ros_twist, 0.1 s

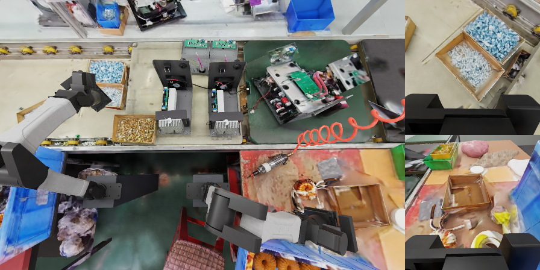R -89 -667 163, 1 -84 -55, -100 0 -1, 37. L 406 235 130, 46 32 -83, 64 -77 6, 32. Camera 82 -227 853, 23 0 -97, -1 -100 0

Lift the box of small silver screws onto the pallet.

right_twist: {linear: {x: 0.000, y: 0.000, z: 0.000}, angular: {x: 0.00, y: 0.00, z: 0.00}}
right_gripper: {position: 0.037}
left_twist: {linear: {x: 0.016, y: 0.070, z: -0.045}, angular: {x: -0.07, y: 0.04, z: 0.69}}
left_gripper: {position: 0.031}
